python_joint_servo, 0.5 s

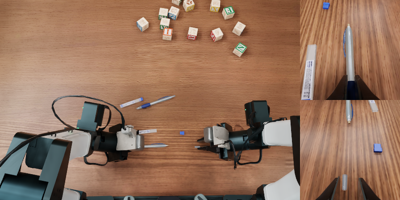R joints 1 100 22 -10 -58 -88, 180 -108 15, 1 83 -55, 100 -1 -1, 22. L joints -12 94 21 -4 51 72, 178 81 15, -1 -80 -60, -100 0 2, 10. Camera 30 54 898, 32 -1 -95, -1 -100 0
right.servo_j([0.024, 1.748, 0.389, -0.178, -1.007, -1.532])
right.gripper.move(0.022)
left.servo_j([-0.217, 1.634, 0.364, -0.068, 0.897, 1.253])
left.gripper.move(0.010)

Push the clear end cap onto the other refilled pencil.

right.servo_j([0.024, 1.748, 0.378, -0.172, -1.007, -1.532])
right.gripper.move(0.017)
left.gripper.move(0.007)
